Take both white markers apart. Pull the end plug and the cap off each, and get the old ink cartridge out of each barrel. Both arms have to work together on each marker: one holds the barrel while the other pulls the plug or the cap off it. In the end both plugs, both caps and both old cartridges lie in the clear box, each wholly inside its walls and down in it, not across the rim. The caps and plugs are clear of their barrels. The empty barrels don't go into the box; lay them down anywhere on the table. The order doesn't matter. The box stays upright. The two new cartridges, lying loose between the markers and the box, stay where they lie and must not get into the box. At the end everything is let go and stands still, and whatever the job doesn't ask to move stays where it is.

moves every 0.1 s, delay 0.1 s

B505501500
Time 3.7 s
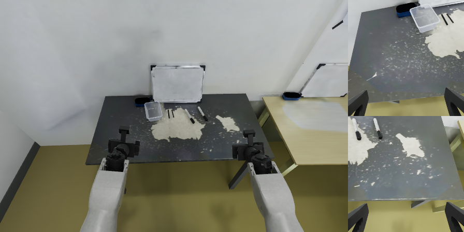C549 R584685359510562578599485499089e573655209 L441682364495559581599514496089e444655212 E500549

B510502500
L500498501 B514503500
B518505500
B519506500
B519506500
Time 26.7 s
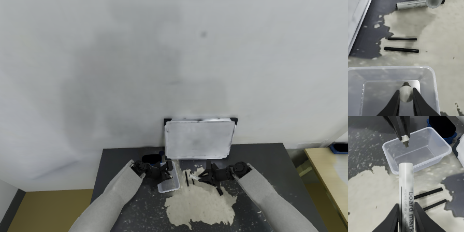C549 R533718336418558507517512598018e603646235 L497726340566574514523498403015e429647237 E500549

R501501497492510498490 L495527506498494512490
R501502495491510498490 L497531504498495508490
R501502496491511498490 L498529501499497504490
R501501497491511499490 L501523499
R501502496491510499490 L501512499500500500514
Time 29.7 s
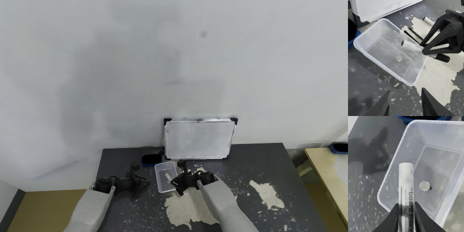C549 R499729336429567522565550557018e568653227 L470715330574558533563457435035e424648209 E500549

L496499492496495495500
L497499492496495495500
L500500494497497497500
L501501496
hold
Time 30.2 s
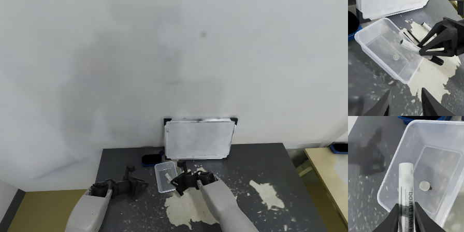C549 R500730336429567522565550557018e568653228 L468714328576555536564449442035e426648206 E500549

hold
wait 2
R500502500496500497490 L499500498
R499503501493500495490 L499499498500499499500
R498504503490500492490 L498498497499497497500
R495503505488500490490 L497498497498496496500
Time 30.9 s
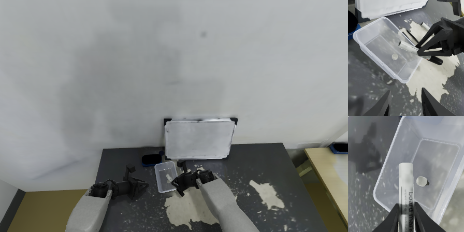C549 R500732335433572517568550554018e567653230 L468714327576554536564448443035e426649205 E500549

R495504505486500488490 L497497495496495495500
R494503505485500488490 L498497494496495494500
R494503505485500488490 L497496494496494494500
R501504505484499487490e568462594 L497497493496494494500
R520511508484501483490e562456596 L497496493496494494500
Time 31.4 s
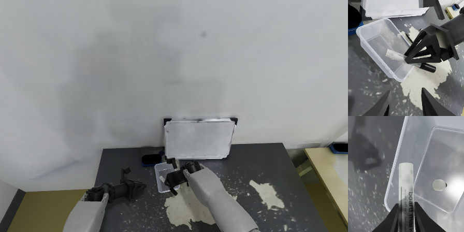C549 R491732335443582501573551546018e567650243 L466712325577549540564439452035e429649201 E500549

R527513509483502482490e551453595 L497497493496494494500
R529512507485502483490e541456581 L497497493497494494500
R531512506488502485490e534461567 L497497493497494494500
R535507503491503488490e536468549 L497497493496494494500
R536500501494503491490e537475533 L496497494496493494500
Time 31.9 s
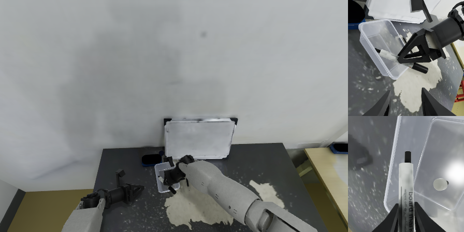C549 R490734334452587488578548540018e581641262 L464710322578543546561429464035e434649195 E500549

R539491497498502494490e546483514 L497496494496493493500
R535484492 L497497493496494493500
R521481485506501505490 L498497493496494494500e504499490
R515484477509500510490e553491483 L496496494496494494500e503498490
R510489479510503511490e548492483 L496496493496495494500
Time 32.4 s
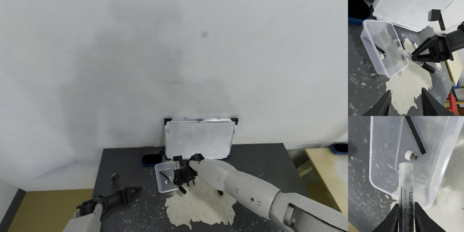C549 R503728333453588494580545539018e598636266 L463708319577538551556421475035e438650191 E500549

R510490489510508510490 L494497494496494495500
R506489503511514510490 L498497495497494495500
R500493502509515510490 L500497495498495495500
R498498496507515510490 L499499496498497496500e495497494
R493498494506515511490 L498499498499498498500e489496495
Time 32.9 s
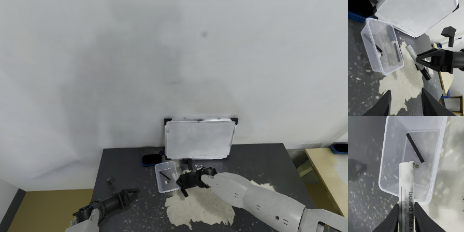C549 R506722333440576524579552533018e612636254 L461707317575534557550415485035e441649187 E500549

R494497495506515511490 L504502497
R496497497507515510490 L510505498
R496495499507514509490 L526508497
R495496498506513508490 L537511496
R496498496504510507490 L533509496e509500497
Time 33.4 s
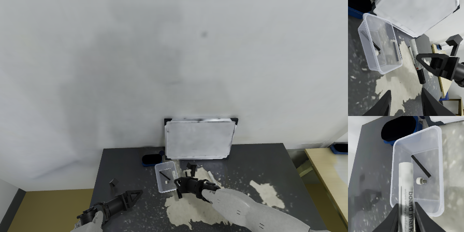C549 R505721334438563546577560521018e612640243 L466709316575535556550415485035e441649186 E500549

R495497497504510507490 L531509496e507500497
R494495500505511508490 L528510496
R494496499505510507490 L525509497
R494499495503506505490 L528508497
R496500496502504504490 L526507497
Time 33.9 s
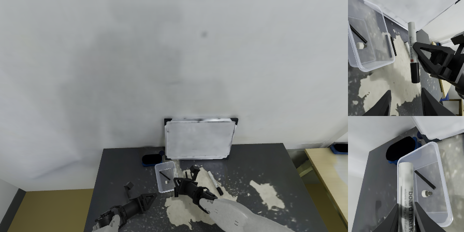C549 R503718335441551562573567514018e610643236 L482713314575534557550415485035e447650184 E500549

R499500500501504503490e494505490 L520507498
R500499501501503502490 L515506499
R497500497501502502490 L512505499
R498500497 L509503500
R498501496 L507502500e498500501
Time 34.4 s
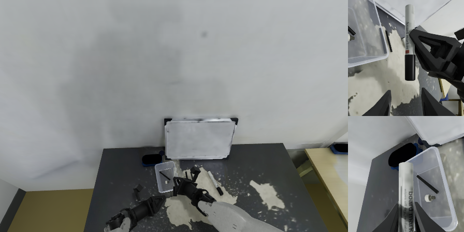C549 R503717336443547567571569512018e607645233 L490716313575534556550415485035e452650184 E500549

R499501497 L507502500e498500501
R499501498 L507503499
R499501498 L505503501
R499501498 L505503501
L505501501
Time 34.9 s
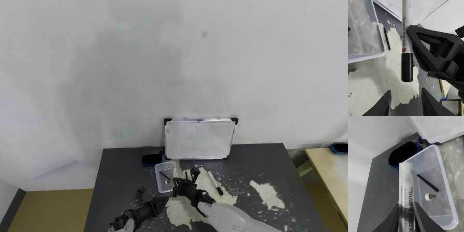C549 R503718335443547567571570512018e607645233 L494717312575534556550415485035e453650184 E500549

L504500501
L501500502
hold
hold
hold
hold
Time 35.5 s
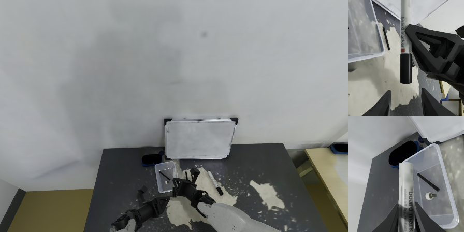C549 R503718335442547567571570512018e607645233 L495717312575534557550415485035e454650184 E500549

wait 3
L504502502
L509504505
L516506510
L521507514
L520506515
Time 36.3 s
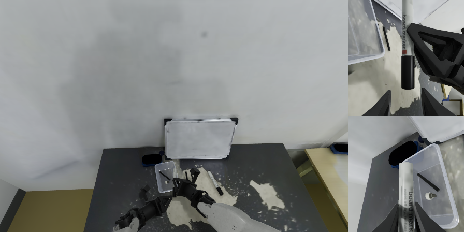C549 R503718335442547567571570512018e607645233 L499720314575535556550415485035e455651187 E500549

L517504514
L510503510
L506503506
L503501502
hold
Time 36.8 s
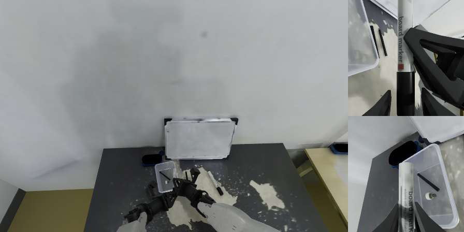C549 R503718335442547567571570512018e607645233 L505722319575534557550415485035e459652192 E500549

L500500500500500500480
L500500500500500500480
L500500500500500500488
hold
hold
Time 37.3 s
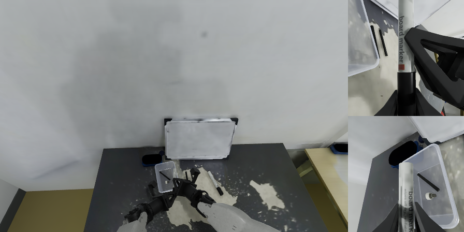C549 R503718335442547567571570512018e607645233 L505722319575534557550415485019e459652192 E500549

hold
R500499503 L500500496500500501507
R500498507 L500501493500500503500
R500498510 L500503488499499505500
R500497514 L501503485499499505500
R502496514 L503502486
R505495518 L505502485499501501500
R508494521502503499490 L507503483499502501500e495497488
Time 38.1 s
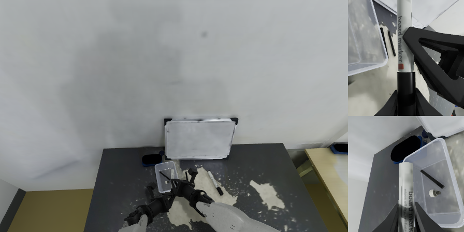C549 R500719334440548564569571513018e606646234 L502723318569541560559420487019e459651188 E500549

R509493524502503499490 L508503480498502502500e495496487
R510493523502503499490 L510503479498503500500
R510492525502504498490 L510503478498503499500
R512492528503505498490 L512504476497504499500
R506493519 L508504483498502501500
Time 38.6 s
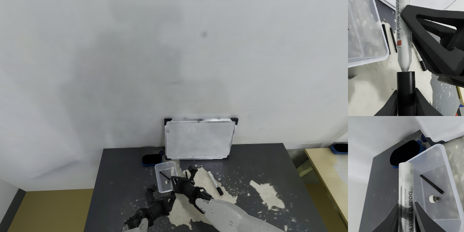C549 R502717341443547567571570511018e605646235 L505724311569543558560421487019e458651185 E500549

R500498505 L500500496
R500502499 L498497502
L498498502
L498500501
L498500501
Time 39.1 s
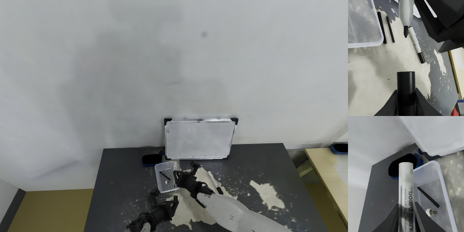C549 R503716344443547568571570511018e605645237 L505724310569544558561422487019e458650183 E500549

L498499501
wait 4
R506502498500498497490 L490499500
R513505497500497494490 L479498500
R525509495500495488490 L474499507500502506500
R537510497500494484490 L475502513499505511500
R528505501501496489490 L486500512500504508500
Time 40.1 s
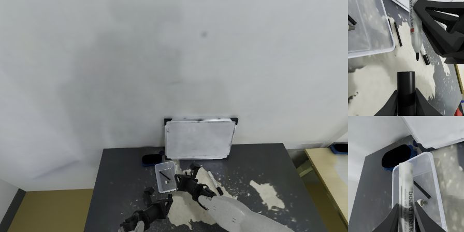C549 R507720339444553564577562515018e608644237 L498724312567548557565425486019e455650184 E500549

R528505501501496489490 L494498519500505509500
R531508497501494486490 L498502522499507514500
R520503498501495490490 L501501516500506510500
R525505499501496489490e513494499 L496498522501506510500
R532509496500495485490e515492498 L493504522499507514500
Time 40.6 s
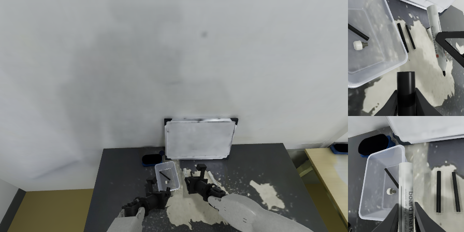C549 R519724338451563560586545523018e617639239 L495724321562560550576438480019e450652193 E500549

R523506496500496490490 L496504515499506511500
R526506497500496490490 L497499522500505510500
R532509496501494486490 L496503521499507514500
R523505498501496490490 L497503516499506511500
R526505500501496489490 L495499522500505510500
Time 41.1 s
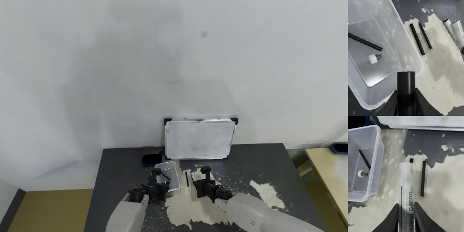C549 R533729334461573556592525531018e623636239 L494727330552574542585457471019e446653205 E500549

R531509496500494485490 L493504523499507515500e485499533
R523504499500496490490 L497504516499506511500e485498526
R524505499501496490490 L495498523500506510500
R529510497501494487490 L490502525500507515500
R525520498501495489490e499501499 L493505527499509519500
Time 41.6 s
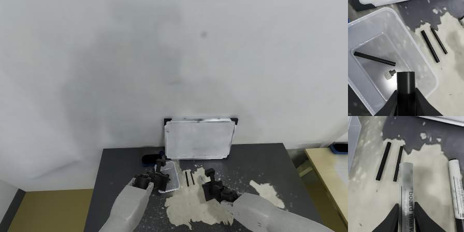C549 R543733332470579553592509539018e626633240 L492728338541583537589473463019e442653217 E500549

R518528502501498493490e489508498 L494500533500508517500
R509533499499500497490 L494502532500508516500
R497530497 L494505529499508516500
R494518498 L494513519499504511500
R498508500 L497516512500501504500
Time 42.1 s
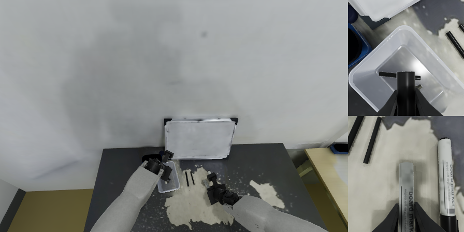C549 R550746332476582552591501542018e623635241 L490731350520593531587498451019e441650235 E500549

R499502501 L499519503e500497512
R501501502 L501518499499501501500e499497510
R502501502 L501511500
L497506505
L500506504
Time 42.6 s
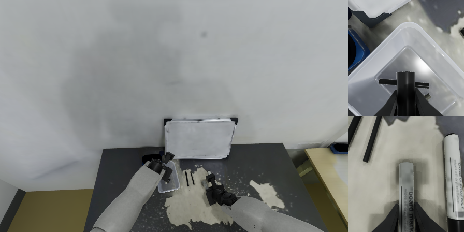C549 R549748332476582552591501542018e621636241 L490738352518593530586500450019e442649241 E500549

L501508501
L502508500
L502508500
L502506500
R500500500501501500519 L502503500500500500514
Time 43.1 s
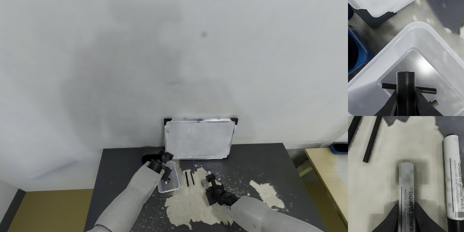C549 R549748332475582552591501542018e621636241 L489742353518593531587500450019e443649242 E500549

R500500500500500500519 L502501499500500500513
R500500499500500499517 L502500499500501500509e497499503
R501501499 Le496498503
hold
L497500501
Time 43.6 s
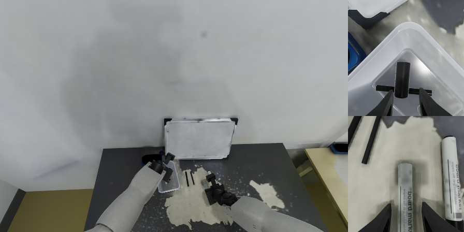C549 R550748333476581553591500541035e621636241 L490742353518593531586500449030e443649243 E500549

hold
hold
hold
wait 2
R501492499 L501490500500502499500
R501484498 L501479500501504497500
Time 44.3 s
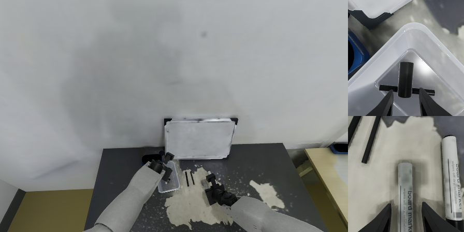C549 R550748332476581553591500541035e622636241 L490742353518593531586500449030e442648243 E500549

R502469497 L499465500504508494500
R511461496 L497459498505510492500
R523465498500502500500 L494471494505511493500
R529475500 L494485493504510494500
R526484498500502500500 L497494492503508495500
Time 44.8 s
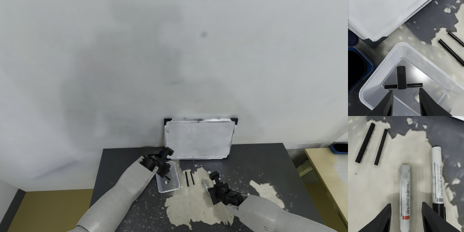C549 R553734330476581553591500541035e631631238 L491726353534588533577494437030e429646241 E500549

R518490498e512493490 L499495494502505496500
R513494500499501500500e507496492 L501492494503507495500
R510497500 L502491493504508494500
R508497502500501501500 L500493493503508495500
R506497502 L496496495502505497500e485494500
